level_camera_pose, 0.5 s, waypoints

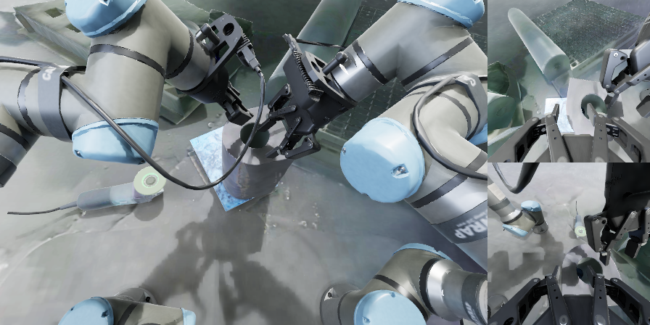R 55 374 261, -60 80 -7, -24 -9 97, 60. L 2 364 349, 46 82 34, 47 11 -88, 61. Camera 745, 2 87 49, 100 -2 0
R514593315440580493476491597060 L500591337546582534547511412061

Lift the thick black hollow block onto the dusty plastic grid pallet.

R511600314441580488468490594060 L503597338548582533542512410060
